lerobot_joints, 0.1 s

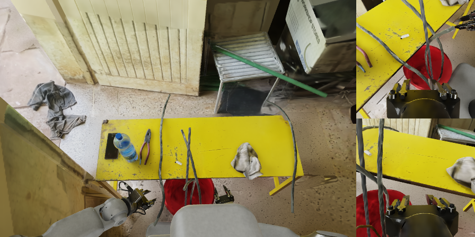R joints -53 35 -49 108 49 5 52, 350 -177 543, 79 10 -61, 22 -97 12, 39. L joints 38 -13 42 -128 -55 29 -10, 298 161 633, 36 -40 -84, -76 -65 -2, 44. Camera 40 20 1912, 47 0 -88, -3 -100 -2
{"right_j1.pos": -53.1, "right_j2.pos": 35.1, "right_j3.pos": -48.8, "right_j4.pos": 108.5, "right_j5.pos": 48.7, "right_j6.pos": 5.3, "right_j7.pos": 52.2, "right_grip.pos": 44, "left_j1.pos": 38.0, "left_j2.pos": -12.7, "left_j3.pos": 41.7, "left_j4.pos": -128.1, "left_j5.pos": -55.1, "left_j6.pos": 29.1, "left_j7.pos": -10.2, "left_grip.pos": 50}

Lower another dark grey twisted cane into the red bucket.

{"right_j1.pos": -47.5, "right_j2.pos": 27.2, "right_j3.pos": -41.5, "right_j4.pos": 119.1, "right_j5.pos": 62.3, "right_j6.pos": -10.4, "right_j7.pos": 49.8, "right_grip.pos": 50, "left_j1.pos": 38.0, "left_j2.pos": -12.7, "left_j3.pos": 41.7, "left_j4.pos": -128.1, "left_j5.pos": -55.1, "left_j6.pos": 29.1, "left_j7.pos": -10.2, "left_grip.pos": 50}
